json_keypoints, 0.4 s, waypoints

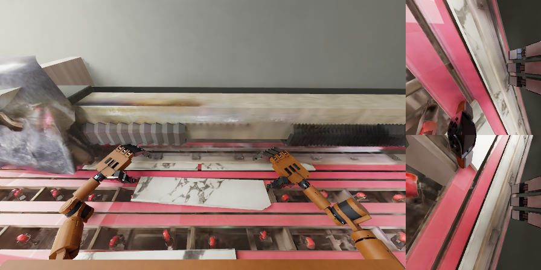R 542 -377 27, 3 12 -99, -91 41 2, 114, tips -127 -33 146, -225 -161 109, -203 -194 106, -175 -220 93. L 571 387 26, 2 -11 -99, 97 26 -1, 115, tips -130 41 142, -208 171 110, -182 201 110, -153 225 98. Base. Camera 84 1 716, 77 -1 -63, 0 -100 1
{"right": {"points": [538.6, -390.8, 146.0, 603.4, -404.3, 25.6, 481.2, -349.5, 28.2], "thumb": [-126.7, -32.9, 146.2], "index": [-225.4, -161.1, 109.3], "middle": [-203.3, -194.0, 105.6], "ring": [-175.5, -219.9, 93.3]}, "left": {"points": [568.3, 399.7, 145.7, 635.9, 403.8, 26.0, 505.8, 369.2, 27.0], "thumb": [-130.5, 41.4, 141.6], "index": [-208.3, 171.2, 110.3], "middle": [-182.0, 200.6, 109.8], "ring": [-153.0, 224.9, 98.0]}, "base": [0.0, 0.0, 0.000]}

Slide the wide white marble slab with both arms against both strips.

{"right": {"points": [538.8, -385.3, 146.3, 603.8, -399.2, 26.0, 481.5, -344.6, 28.2], "thumb": [-125.0, -33.1, 146.4], "index": [-224.8, -160.8, 109.8], "middle": [-202.9, -193.7, 105.9], "ring": [-175.2, -219.8, 93.5]}, "left": {"points": [568.4, 394.0, 145.7, 635.6, 397.5, 25.9, 506.3, 363.2, 27.1], "thumb": [-128.2, 41.9, 141.8], "middle": [-182.2, 200.7, 109.7]}}
